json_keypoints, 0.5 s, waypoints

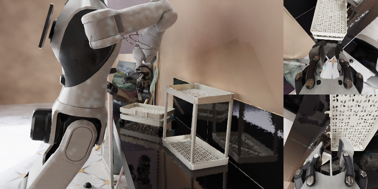R 280 106 173, -3 4 -100, 82 58 0, 37. L 179 356 170, 56 -66 -50, -76 -65 1, 22. Camera -169 -1154 448, 33 93 -19, 94 -33 0
{"right": {"points": [283.5, 102.1, 293.4, 257.1, 89.9, 173.5, 303.7, 123.0, 173.5]}, "left": {"points": [111.7, 435.1, 230.5, 162.6, 342.1, 170.4, 194.6, 369.2, 170.2]}}

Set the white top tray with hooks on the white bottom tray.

{"right": {"points": [284.1, 99.6, 301.1, 256.9, 87.5, 181.3, 304.4, 121.3, 181.2]}, "left": {"points": [111.9, 435.0, 230.5, 162.5, 341.8, 170.6, 194.9, 369.2, 170.4]}}
